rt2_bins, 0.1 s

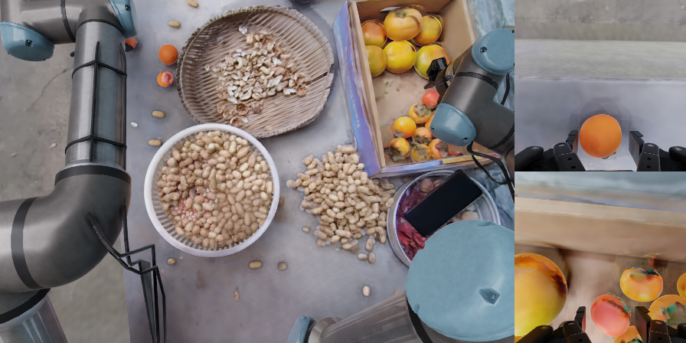R 592 -497 46, 6 -20 -98, -99 -13 -3, 56. L 831 238 32, 0 -41 -91, 100 0 0, 58. Camera 354 39 884, 13 -9 -99, -13 -99 7

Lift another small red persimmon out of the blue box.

0 128 128 128 128 128 128 93 129 128 128 128 128 128 84
